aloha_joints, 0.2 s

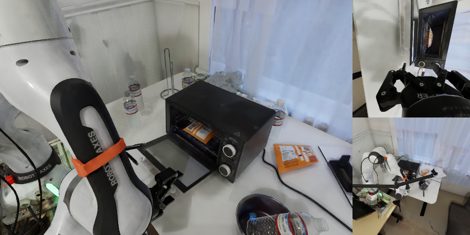R joints -38 20 -30 -150 94 110 -72, 318 -288 105, 85 22 -48, 47 8 88, 87. Camera 153 -582 632, 42 66 -62, 82 -57 -6
[-0.656, 0.343, -0.531, -2.610, 1.644, 1.923, -1.258, 0.99]

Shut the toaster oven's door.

[-0.658, 0.438, -0.492, -2.555, 1.679, 1.883, -1.259, 1.00]
